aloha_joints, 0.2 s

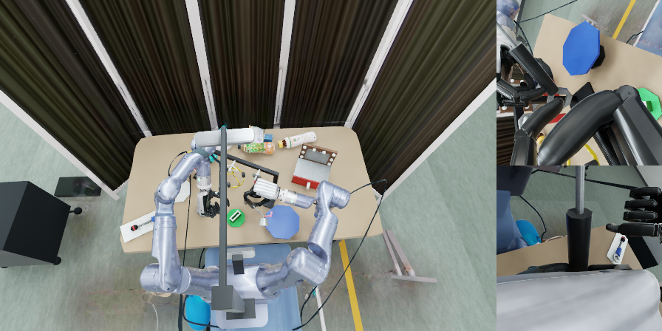R joints 64 -74 -21 -80 -100 94 31, 311 -50 239, -38 75 -54, 46 66 59, 19, tips -9 95 125, -24 106 148, -27 73 96, -43 81 86, -57 79 69. L joints -98 -79 -34 -33 -132 117 73, 282 43 257, 1 -79 -61, -39 56 -73, 33, tips 20 85 124, 44 111 144, 37 72 85, 53 78 76, 67 77 62. Camera -114 -38 1331, 48 -2 -88, -6 -100 -1
[-1.718, -1.377, -0.597, -0.573, -2.307, 2.040, 1.267, 0.33, 0.020, 0.085, 0.124, 0.044, 0.111, 0.144, 0.037, 0.072, 0.085, 0.053, 0.078, 0.076, 0.067, 0.077, 0.062, 1.116, -1.298, -0.368, -1.403, -1.751, 1.647, 0.545, 0.19, -0.009, 0.095, 0.125, -0.024, 0.106, 0.148, -0.027, 0.073, 0.096, -0.043, 0.081, 0.086, -0.057, 0.079, 0.069]

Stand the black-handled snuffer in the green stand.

[-1.744, -1.356, -0.561, -0.674, -2.219, 1.971, 1.321, 0.41, 0.020, 0.086, 0.124, 0.044, 0.110, 0.144, 0.037, 0.072, 0.085, 0.053, 0.078, 0.076, 0.067, 0.077, 0.062, 1.108, -1.273, -0.375, -1.536, -1.692, 1.592, 0.498, 0.00, -0.009, 0.095, 0.125, -0.024, 0.106, 0.148, -0.027, 0.073, 0.096, -0.043, 0.081, 0.086, -0.057, 0.079, 0.069]
